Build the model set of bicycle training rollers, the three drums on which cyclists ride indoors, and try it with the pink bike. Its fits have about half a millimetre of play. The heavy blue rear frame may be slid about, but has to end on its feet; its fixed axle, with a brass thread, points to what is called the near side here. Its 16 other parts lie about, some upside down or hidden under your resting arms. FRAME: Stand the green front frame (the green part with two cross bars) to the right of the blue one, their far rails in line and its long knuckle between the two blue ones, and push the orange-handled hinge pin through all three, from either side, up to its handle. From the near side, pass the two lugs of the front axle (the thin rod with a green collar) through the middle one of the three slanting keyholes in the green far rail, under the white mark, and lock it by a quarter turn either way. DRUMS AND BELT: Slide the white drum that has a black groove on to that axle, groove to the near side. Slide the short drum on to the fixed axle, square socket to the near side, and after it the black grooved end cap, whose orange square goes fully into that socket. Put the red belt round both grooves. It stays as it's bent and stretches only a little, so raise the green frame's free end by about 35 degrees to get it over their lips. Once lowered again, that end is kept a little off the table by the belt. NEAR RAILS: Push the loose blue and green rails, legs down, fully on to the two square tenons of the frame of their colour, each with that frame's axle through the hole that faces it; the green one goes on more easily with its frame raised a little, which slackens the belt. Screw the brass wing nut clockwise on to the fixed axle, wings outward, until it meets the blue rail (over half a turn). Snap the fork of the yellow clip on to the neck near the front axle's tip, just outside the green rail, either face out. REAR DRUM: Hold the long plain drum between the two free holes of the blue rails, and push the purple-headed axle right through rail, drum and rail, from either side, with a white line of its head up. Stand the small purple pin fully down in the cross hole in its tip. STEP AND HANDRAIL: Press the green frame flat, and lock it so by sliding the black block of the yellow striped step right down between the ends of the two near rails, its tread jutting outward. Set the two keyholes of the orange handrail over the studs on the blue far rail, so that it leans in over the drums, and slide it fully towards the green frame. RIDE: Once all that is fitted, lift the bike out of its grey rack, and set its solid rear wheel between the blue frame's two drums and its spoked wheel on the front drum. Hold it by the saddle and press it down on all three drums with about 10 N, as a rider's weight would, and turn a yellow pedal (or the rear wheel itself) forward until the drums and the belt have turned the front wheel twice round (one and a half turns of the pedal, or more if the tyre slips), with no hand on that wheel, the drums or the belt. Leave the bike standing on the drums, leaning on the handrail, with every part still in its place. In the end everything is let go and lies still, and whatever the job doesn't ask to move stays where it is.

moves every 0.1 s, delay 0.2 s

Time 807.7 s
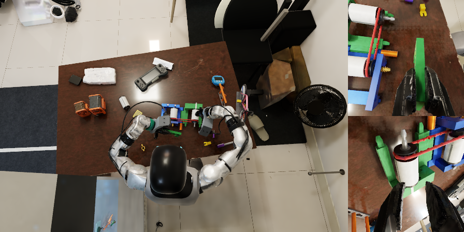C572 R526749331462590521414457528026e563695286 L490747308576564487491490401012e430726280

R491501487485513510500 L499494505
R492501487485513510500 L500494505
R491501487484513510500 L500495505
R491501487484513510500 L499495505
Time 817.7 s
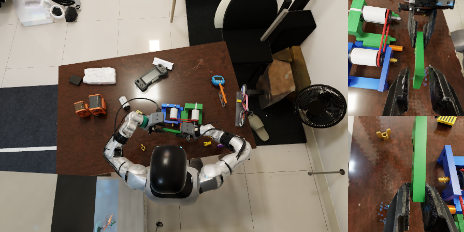C572 R497754308413549503507507599012e566707280 L483740311576564489492492401027e426720279

R538506500501498482490
R538508498501497482490
R537510501501498482490
R535511502501499483490
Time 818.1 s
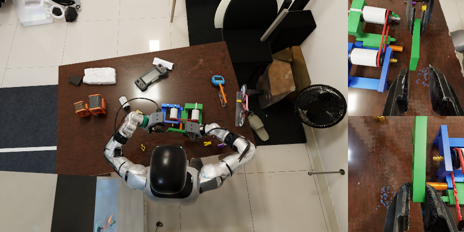C572 R509756309423564504509504600012e569702277 L483740311576564489492492401027e426720279

R523508502501499488490
R520510504500500490490
R517511506500500491490
R518511507500500491490
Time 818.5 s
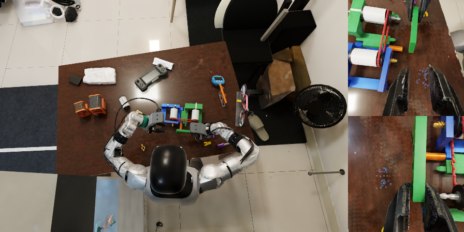C572 R518759309433574504508502600012e570698276 L483740311576564489492492401027e426720279

R511507505500500494490
R508506504500500496490
R507506505501500496490
R507507505501500496490
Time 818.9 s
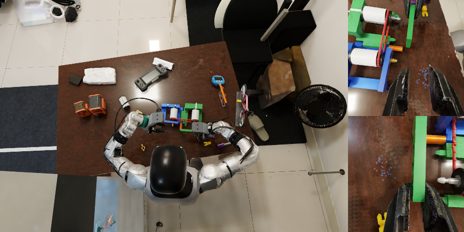C572 R523762310440580504509502600012e570698276 L483740311576564489492492401027e426720279

R506506504500500497490
R506506504500500497490
R506506504500500497490
R506506503500500497490
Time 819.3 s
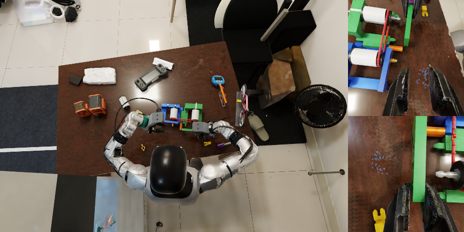C572 R526764312443582505509501600012e570699277 L483740311576564489492492401027e426720279

R503504501
R501503500
R500502499
hold
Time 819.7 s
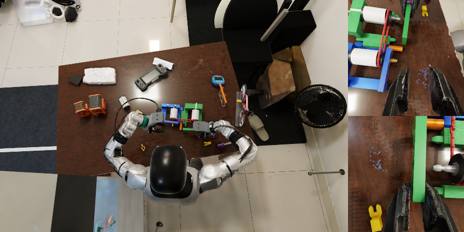C572 R527765313444583505509500600012e569699277 L483740311576564489492492401027e426720279

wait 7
R500501502
R500501504
R501501506
R501501507501500499490
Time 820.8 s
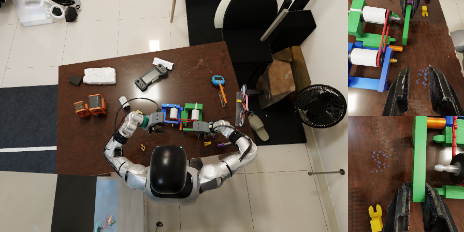C572 R527766313445583504509501600012e569700278 L483740311576564489492492401027e426720279

R500500506
R499499504
R500498503
R499497503
